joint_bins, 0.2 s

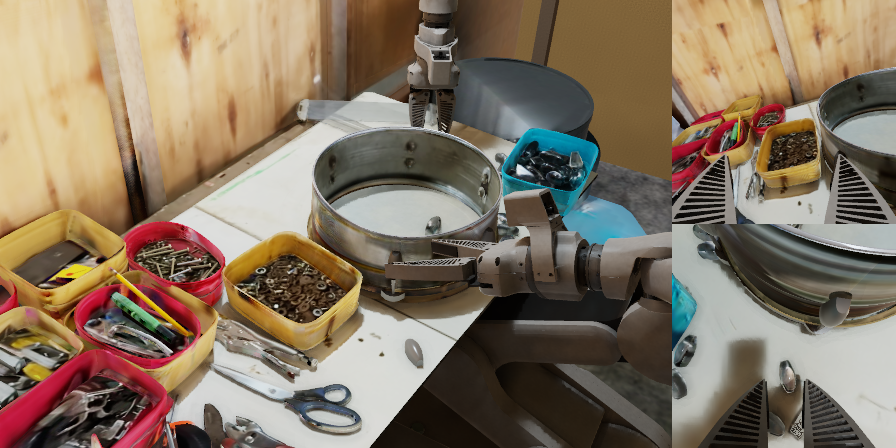R joints 19 -30 -143 -55 38 24 63, 571 -241 62, -9 14 -99, 85 53 0, 41. L joints 166 39 -21 -166 -22 21 30, 366 263 194, 93 1 -36, -11 -95 -30, 119. Camera 49 1015 881, 40 -68 -61, -86 -51 0

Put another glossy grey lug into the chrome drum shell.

127 129 128 129 128 129 128 89 128 128 128 128 128 128 128 252
